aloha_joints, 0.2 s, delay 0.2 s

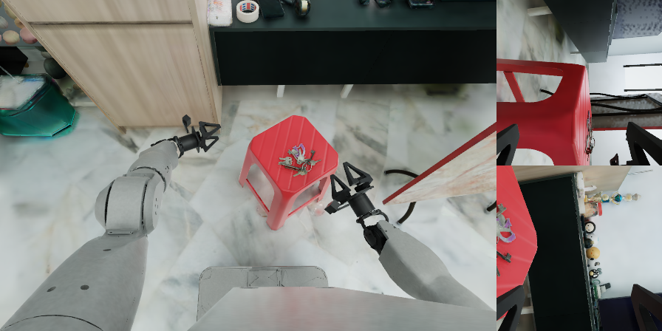R joints 21 -38 22 95 55 5 -29, 451 -230 140, 91 41 0, 7 -14 99, 89. L joints 37 11 -5 -6 30 35 71, 664 181 27, 46 -88 -16, -4 -20 98, 89. Torso joints -466. Base. Camera 159 62 855, 40 0 -91, 0 -100 0
[0.637, 0.185, -0.084, -0.107, 0.529, 0.613, 1.247, 0.99, 0.372, -0.668, 0.381, 1.662, 0.959, 0.080, -0.500, 0.99, -0.466, 0.000, 0.000, 0.000]

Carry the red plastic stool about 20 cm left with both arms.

[0.604, 0.149, -0.082, -0.108, 0.534, 0.645, 1.328, 0.99, 0.341, -0.688, 0.419, 1.602, 1.065, 0.090, -0.567, 0.99, -0.494, 0.000, 0.000, 0.000]
